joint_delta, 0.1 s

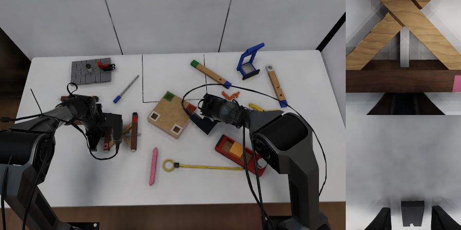R joints 32 125 -75 -45 46 -66, 404 -186 16, 33 -38 -86, 75 66 0, 33. L joints -8 113 -61 3 41 81, 332 265 15, -1 2 -100, -100 1 1, 14. Camera 1 4 861, 43 1 -90, -3 -100 -2

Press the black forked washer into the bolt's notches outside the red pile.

R500500500499500500467 L494501499501499495486
